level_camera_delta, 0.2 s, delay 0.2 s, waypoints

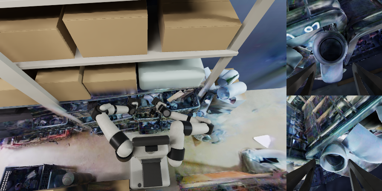R 110 1227 585, 1 79 61, -82 -34 46, 59. L -113 1219 608, -20 65 73, -95 -30 1, 66. Camera 2209, -2 88 47, 100 2 0

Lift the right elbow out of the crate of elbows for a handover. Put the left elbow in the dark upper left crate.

R497511509500498500445 L500513514499500500445
